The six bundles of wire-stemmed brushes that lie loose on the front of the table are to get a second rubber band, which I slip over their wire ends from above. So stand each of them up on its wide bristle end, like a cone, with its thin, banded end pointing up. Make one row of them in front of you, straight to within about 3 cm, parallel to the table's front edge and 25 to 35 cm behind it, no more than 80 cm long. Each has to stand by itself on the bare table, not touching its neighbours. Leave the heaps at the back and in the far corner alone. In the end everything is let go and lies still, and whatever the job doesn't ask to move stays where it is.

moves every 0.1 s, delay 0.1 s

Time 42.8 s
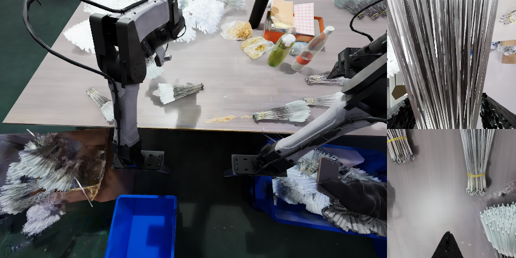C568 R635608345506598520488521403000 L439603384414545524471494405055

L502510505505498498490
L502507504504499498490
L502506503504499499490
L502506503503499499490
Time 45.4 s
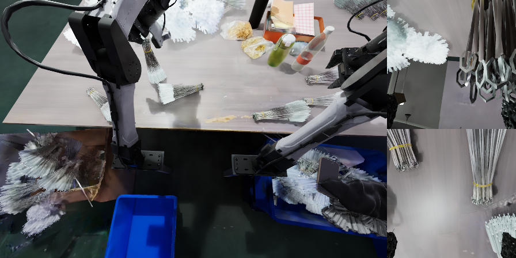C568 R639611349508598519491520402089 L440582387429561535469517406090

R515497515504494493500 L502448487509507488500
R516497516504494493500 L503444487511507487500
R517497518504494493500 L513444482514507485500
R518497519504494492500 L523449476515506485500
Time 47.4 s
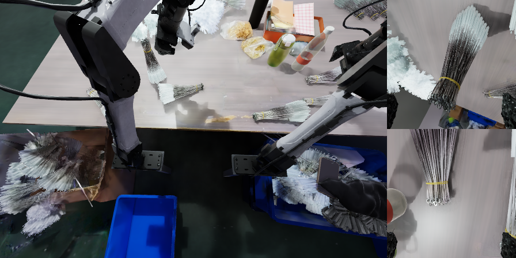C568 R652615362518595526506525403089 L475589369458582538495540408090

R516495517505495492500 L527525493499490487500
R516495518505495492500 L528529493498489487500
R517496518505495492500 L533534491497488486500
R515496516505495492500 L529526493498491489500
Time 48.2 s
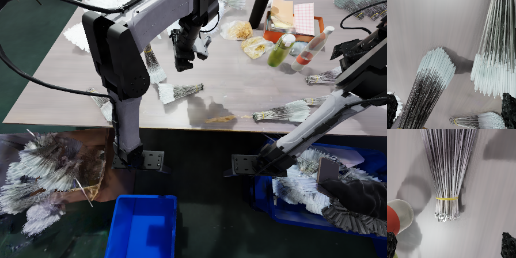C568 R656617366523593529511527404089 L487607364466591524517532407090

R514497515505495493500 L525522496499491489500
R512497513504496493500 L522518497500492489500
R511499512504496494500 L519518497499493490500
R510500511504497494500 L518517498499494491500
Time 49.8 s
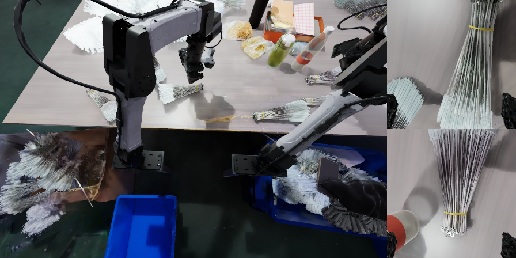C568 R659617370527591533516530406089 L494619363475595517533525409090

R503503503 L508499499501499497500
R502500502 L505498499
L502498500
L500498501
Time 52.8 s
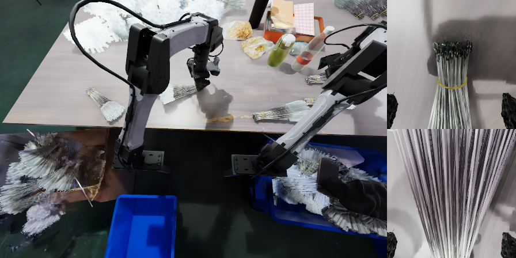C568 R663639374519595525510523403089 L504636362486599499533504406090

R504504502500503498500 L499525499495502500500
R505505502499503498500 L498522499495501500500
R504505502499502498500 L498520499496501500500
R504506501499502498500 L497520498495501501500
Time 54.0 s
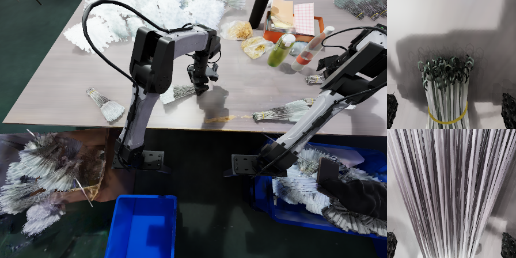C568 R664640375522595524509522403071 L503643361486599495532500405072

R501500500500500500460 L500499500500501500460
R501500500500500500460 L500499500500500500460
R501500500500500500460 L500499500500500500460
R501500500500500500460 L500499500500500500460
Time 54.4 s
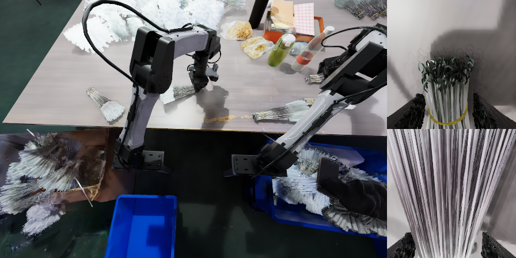C568 R664640375522595524509522403057 L503643361486599495531500405043

L500499500500500500460
R500487499501501501490 L501485502502498499490
R499474498502501502490 L501471504503497497490
R491456493505502507490 L502455510508493493490
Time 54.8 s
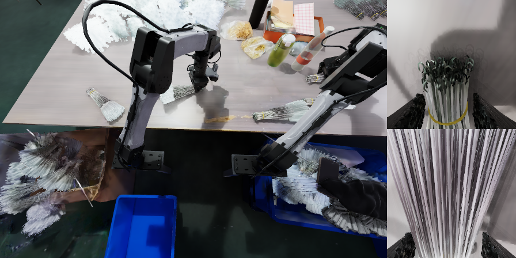C568 R664639375521595523508522403057 L504642362487599496532500405043

R485439489508504511490 L502441514513489489490
R471430487510505517490 L500432516517485486490
R464420484513506520490 L500423519521483483490
R470429487512505515490 L500440513517487487490
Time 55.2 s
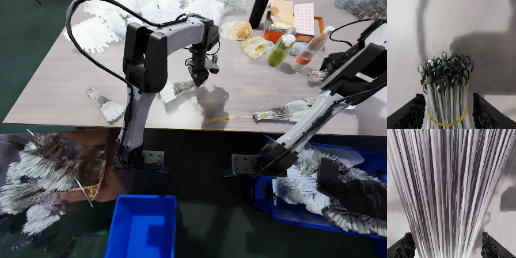C568 R659632373510596525500525403057 L504630366497600505540506409043

R460425490512505516490 L500447513517487487490
R469436496511503510490 L501465508512490491490
R458433496511504514490 L500458510514488489490
R454434496511504515490 L500450514517487487490
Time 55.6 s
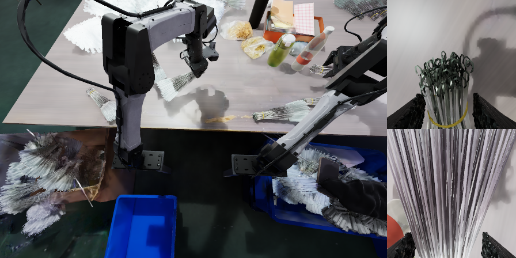C568 R651622370497596529489528405057 L504622368505599515550511414043

R461440496510503512490 L499452513516489488490
R457440497510502513490 L499448514518489487490
R457446498509502513490 L501453514517490488490
R449450497508502518490 L500452515519489486490
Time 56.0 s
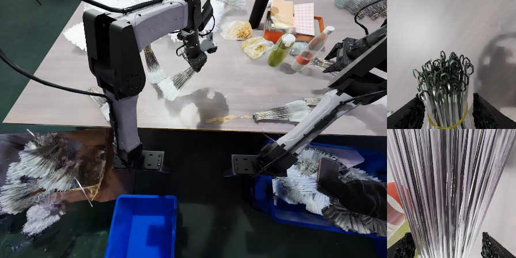C568 R645615370490594533482531407057 L503615370510597524557514419043

R443449496508503521490 L500448518521487484490
R448451495508502519490 L500450518520488485490
R445451495508502520490 L501446521522487484490
R442451495508502522490 L501445523524486483490
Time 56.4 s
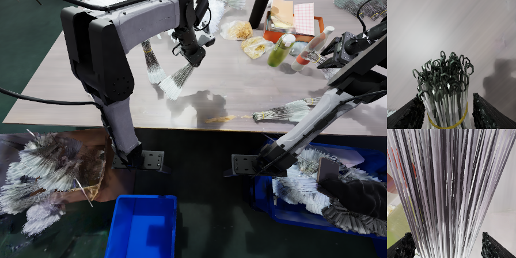C568 R633609371476590536473530408057 L503608373518591537566517426043

R448455495507502519490 L500451520522487485490
R445455497507502521490 L499448523524486484490
R442453499507502523490 L498445526526485483490
R447456498507501521490 L496448524525486485490
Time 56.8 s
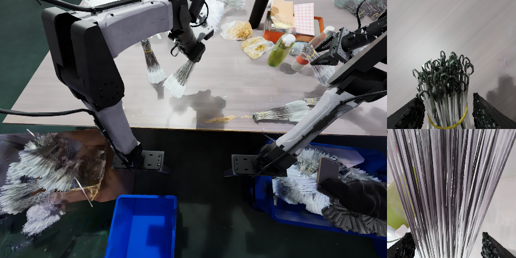C568 R622605372463585539466527410057 L503605375523585547573517434043

R443455498507501523490 L494445526526485483490
R440454499507501524490 L494443528528484482490
R446454498507501522490 L494445526526485483490
R444453501508501523490 L491443528528484482490
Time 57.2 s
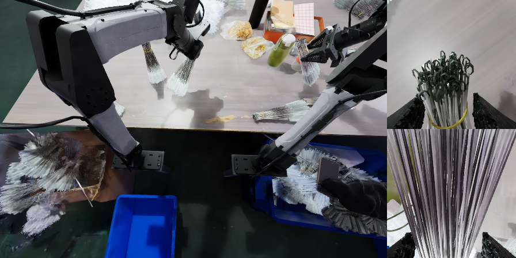C568 R610602374451577540461521411057 L502603378526577559581517443043

R442453502508501525490 L489441529530484481490
R450456500508501523490 L488443526528485482490
R449456505509500524490 L485441527530484481490
R448456507509500526490 L483439529532483479490
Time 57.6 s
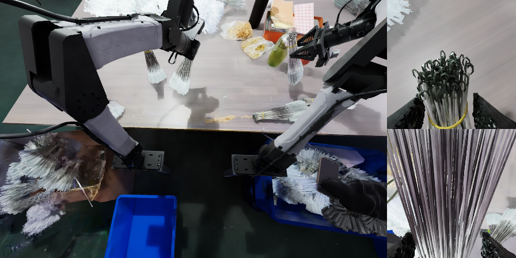C568 R600600376440569540457514411057 L499602382526568568586516452043

R456458504509500522490 L485441525529485481490
R455459504508500523490 L483443525529484481490
R459459503509500523490 L482446523528484482490
R461459503509501523490 L481447520527485482490
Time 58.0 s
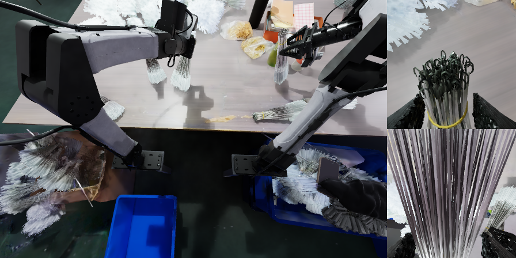C568 R590600379430559540455507411057 L495600386525555580592512463043

R468459500509500519490 L483449516524487485490
R473461499509500517490 L484453514522488486490
R476463498509500516490 L485456511521489487490
R477466497508500516490 L485458510520489487490
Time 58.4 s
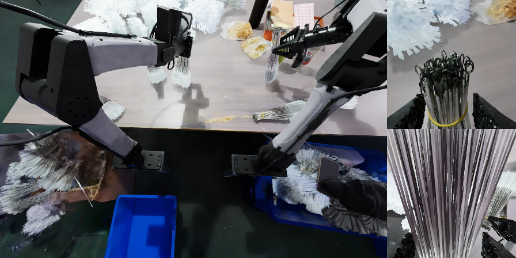C568 R585601381424551541454504411057 L493599389523545586595509470043

R477467496507500515490 L485460509519489488490
R477465497508499515490 L485462508518490489490
R478465496508499515490 L485463508517490489490
R479464496508499515490 L485465507516490489490
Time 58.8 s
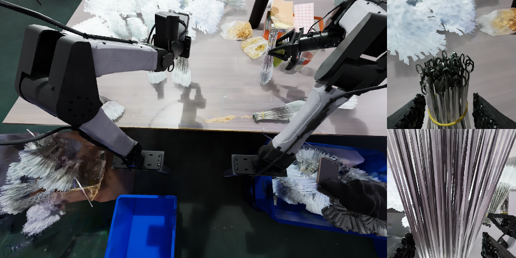C568 R582603382421546541454501411057 L491598390522539590596506474043

R480465495507499514490 L485466507516490490490
R482465494506500513490 L488466506515491491490
R484464493506500512490 L489467506513492492490
R486464493506500511490 L491467506512493492490
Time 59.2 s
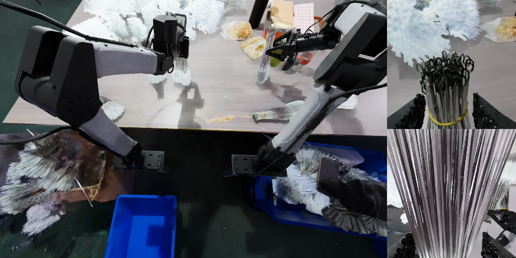C568 R580604383420544541454499411057 L489598391520535591597505477043

R487461493507500510490 L491467506512494492490
R487461492507499510490 L492467505512494493490
R487461492507499510490 L493467505512494493490
R487462492506499509490 L494467505512495493490
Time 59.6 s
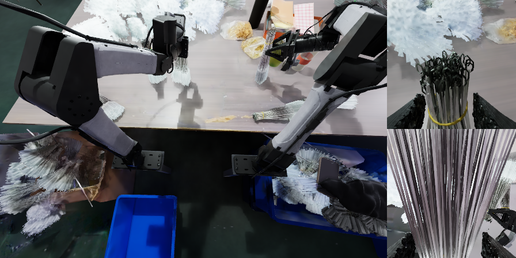C568 R580602383419542542454500411057 L488598391518535592598504479043

R489468493505499508490 L496468504511496494490
R491478494503499507490 L499471503510498494490
R494490497501499506490 L499475502508499496490
R497499499500500504490 L501480500506500497490
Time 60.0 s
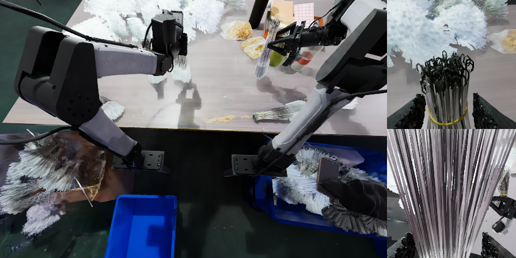C568 R577594381417535543454502411057 L487593392516528595599502483043

R499502500 L501486500504500498490
R501503501 L501493500
R502500502
R502500503 L502502500
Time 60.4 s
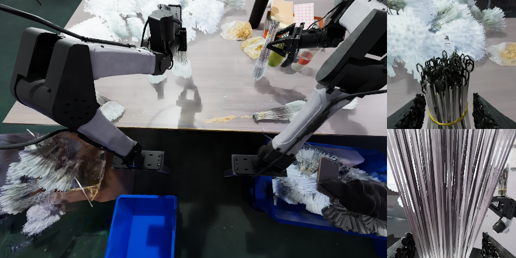C568 R576594380416534543454499411057 L487589392516524596599500484043

R502500503 L502502500
R502500503 L501502500
R502500502 L501502500
R502500502 L501502500
R501500502 L501502500
L501502500
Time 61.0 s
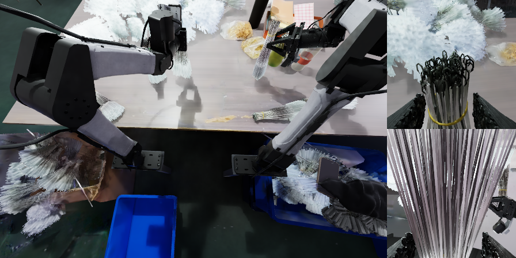C568 R576594381416534543454501411057 L487589392516524596599500484043

L501502500
L501502500
L501502500
L501502500
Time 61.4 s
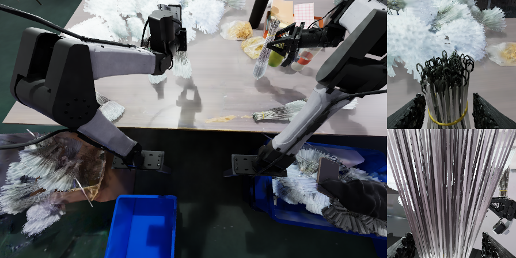C568 R577594381416534543454501411057 L487589392516524596599500484043

R500511500 L501513500
R500522500 L501524500
R500531499 L501533500
R500535499 L501540500
R500528500 L502536502
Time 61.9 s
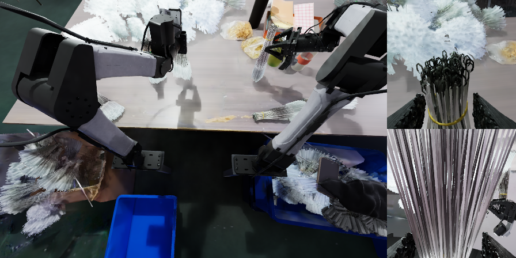C568 R576601381416534543454501411057 L486596392516525596599500484043

R501523501 L502527502
R500517501 L502517502
R500514500 L501518500
R499513499 L501518500
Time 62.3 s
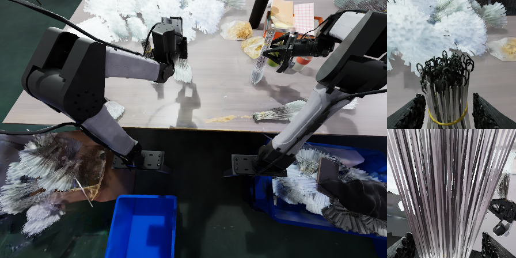C568 R577603381417534544454504411057 L487597392516522596599500484043

R499513498497500502490 L500518500
R499513498496500502490 L501518500498501502490
R499512498496500502490 L501518500497501502490
R499511498497500502534 L501518499497501502540
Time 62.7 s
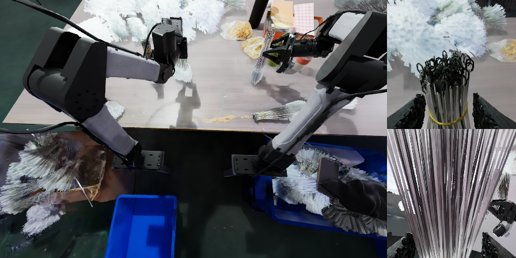C568 R577604381417534544454504411058 L487597392516520597599499484045

R499510499497500501534 L500518498496501502540
R500509499497500501529 L500517498495501503540
R501509500 L500511499496500502512
R501509500 L500505499498500501507
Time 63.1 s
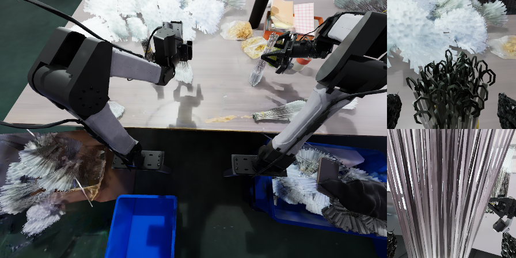C568 R576604381416533544454503411089 L487600392516522596599500484089

R500508500 L500504499
R500505499 L500504499
R500503499 L500504499
R500502499 L500503499
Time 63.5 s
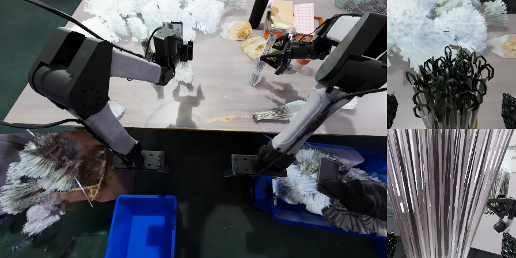C568 R577605381416533544454501411089 L487601392516523596599500484090

R509496495 L500489496
R518490491499501497500 L499476492498500500500
R527483486500502495500 L499459496498499498500
R534477481501504492500 L499439501500498496500
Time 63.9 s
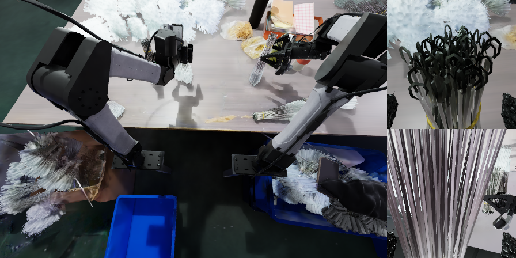C568 R580603379417534544453500412089 L486601391515530594599502484090

R535476478501504491500 L501429507502498494500
R532475475500504489500 L498432506501498494500
R529470473501503488500 L494439503498497495500
R529467471501504486500 L493442501497497495500
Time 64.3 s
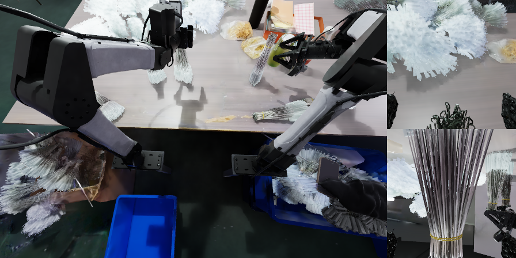C568 R591602374421539548448499415089 L487584394515530594599498485090

R520468476503502488500 L492453499498497496500
R519466473503502485500 L487452495498497495500
R520466471502502484500 L483450492497496495500
R525466467501503482500 L480440492497495494500
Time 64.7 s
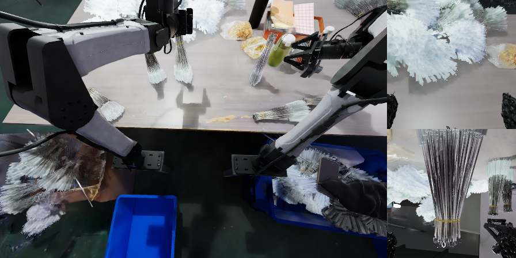C568 R597597368427546550445503417089 L485575395512536593599496488090

R521469473501503485500 L485445492500496494500
R519474473500502483500 L478452483498495493500
R517479473498500482500 L472462476494493493500
R518481471498500480500 L466460474493492492500
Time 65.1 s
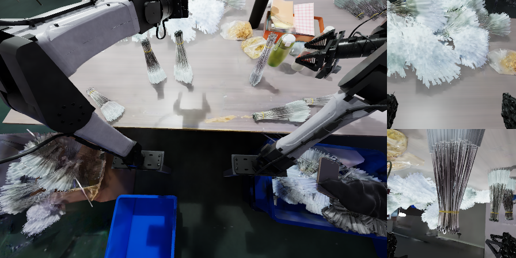C568 R603595363433554551442505419089 L481567393510540591599493492090

R520484473497499479500 L462466471494490491500
R520488474497498479500 L459478468493489491500
R518492477496497479500 L459493467491489492500
R517496480495495479500 L458500470490489492500
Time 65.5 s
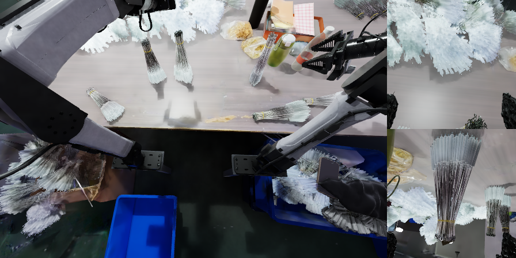C568 R609596358441565548443509418089 L469562386502547588599488504090

R517497482495494478500 L458503471491489492500
R518497484496494478500 L458505471491490492500
R513496486497495483500 L472503477494493493500
R515496486497494482500 L473501477493494493500
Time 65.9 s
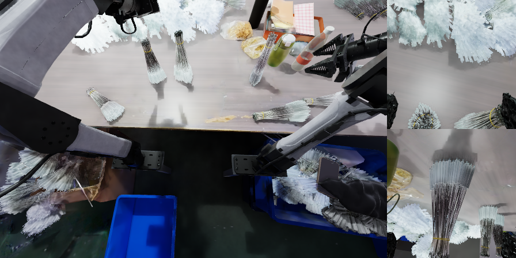C568 R613600355449576540448510415089 L455565380494557582597484518090

R517497486497494481500 L471501476493494493500
R520499485497493479500 L462500473491492492500
R517496488499494482500 L472493477495494493500
R519496488499493481500 L475492476495495493500
